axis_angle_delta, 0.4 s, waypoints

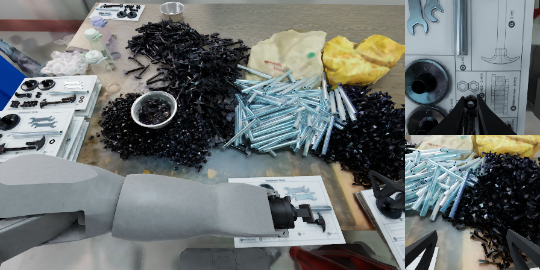R 443 -447 157, 92 -1 -39, -2 -100 -1, 89. L 341 -104 48, 1 -30 -95, -100 -2 -1, 16. Camera 324 124 640, 47 -1 -88, -1 -100 1

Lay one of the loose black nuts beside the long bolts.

right position: 0.0 0.0 0.0
left position: -0.4 -0.4 -1.5; rotation: -0.59 -0.40 -0.71 0.3; gripper: 0.9
